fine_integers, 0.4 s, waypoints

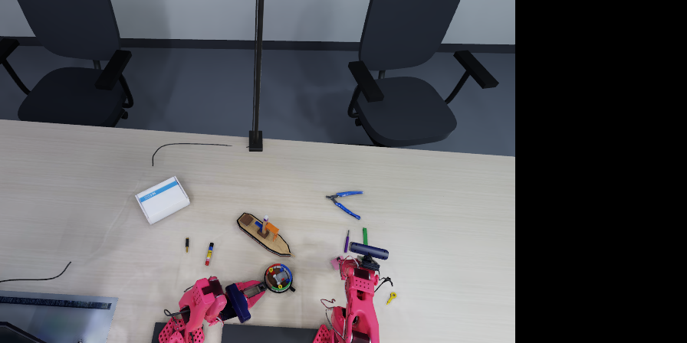R 171 -223 58, 45 -11 -88, 8 -98 16, 15. L 110 6 18, 45 -78 -43, -87 -50 0, 19. Camera -105 24 878, 57 0 -82, 4 -100 3
17060,-22278,5819,29172,1773,6945,1521,10951,613,1800,19783,-11433,12501,1931

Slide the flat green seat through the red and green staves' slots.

22001,-29191,4439,28038,-1108,7763,1413,10935,621,1804,19786,-11421,12502,0
